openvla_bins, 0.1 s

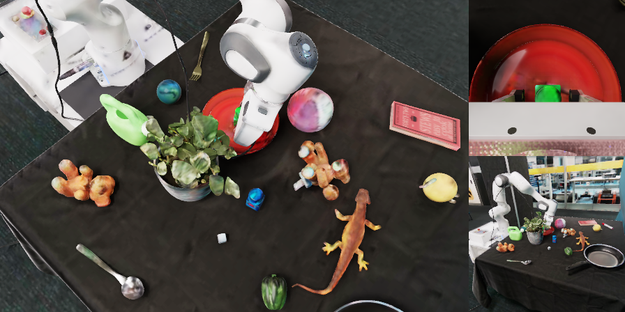R 17 -98 859, -39 34 86, 21 -87 44, 57. Camera 758, 0 -45 -89

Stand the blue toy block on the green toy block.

130 124 114 128 128 129 184
